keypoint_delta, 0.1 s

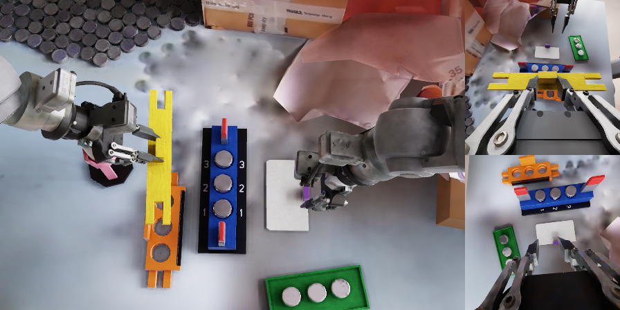R 130 869 241, -34 94 0, 2 0 100, 42. L -124 777 293, 67 74 0, 2 -2 -100, 34. Camera 1002, 0 94 34, 100 0 0

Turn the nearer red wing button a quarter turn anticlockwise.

R500500500500500495500500504 L521562503514486530517485462
